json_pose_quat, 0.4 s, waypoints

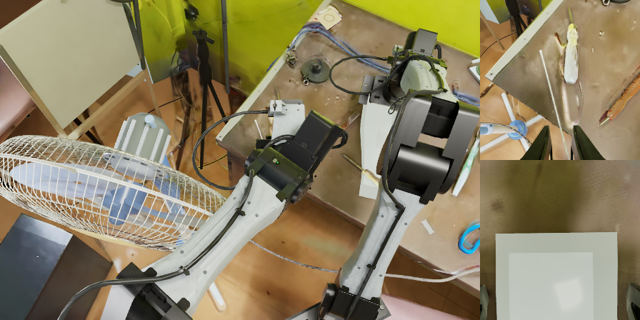R 378 -599 27, 31 -25 -92, -64 -77 -1, 97. L 321 -262 147, 65 -28 -70, -41 -91 -1, 16. Camera 14 -34 796, 42 -20 -88, -42 -91 0
{"right": {"position": [0.378, -0.599, 0.027], "rotation": [0.066, 0.919, -0.335, 0.195], "gripper": 0.097}, "left": {"position": [0.321, -0.262, 0.147], "rotation": [0.075, 0.902, -0.195, 0.377], "gripper": 0.016}}

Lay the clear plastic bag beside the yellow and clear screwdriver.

{"right": {"position": [0.378, -0.599, 0.009], "rotation": [0.066, 0.919, -0.336, 0.193], "gripper": 0.098}, "left": {"position": [0.321, -0.262, 0.144], "rotation": [0.073, 0.903, -0.197, 0.374], "gripper": 0.018}}
